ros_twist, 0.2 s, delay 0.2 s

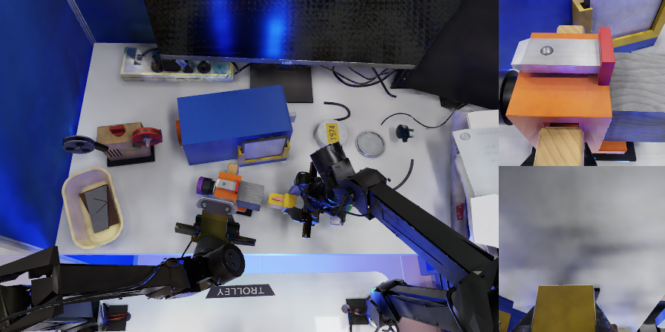R 230 -118 55, 9 48 -87, -98 19 0, 34. L 216 30 58, 84 -20 -50, -23 -97 2, 24. Camera 7 -2 856, 37 -3 -93, -2 -100 3

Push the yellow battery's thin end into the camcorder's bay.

right_twist: {linear: {x: 0.002, y: 0.001, z: -0.001}, angular: {x: 0.00, y: 0.00, z: 0.00}}
right_gripper: {position: 0.000}
left_twist: {linear: {x: 0.000, y: 0.000, z: 0.000}, angular: {x: 0.00, y: 0.00, z: 0.00}}
left_gripper: {position: 0.000}
